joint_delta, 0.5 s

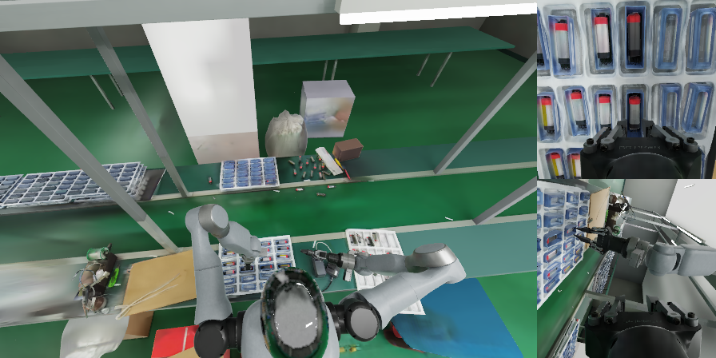R joints -137 -22 38 110 -49 -3 66, 321 -143 243, 32 95 3, -24 5 97, 32. L joints 132 83 -51 -112 -93 34 5, 334 166 40, 0 18 -98, -100 1 0, 22. Camera -65 42 1298, 64 -4 -77, -9 -100 -3

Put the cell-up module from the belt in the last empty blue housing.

R500500500500500500500501 L488500499492498501504498
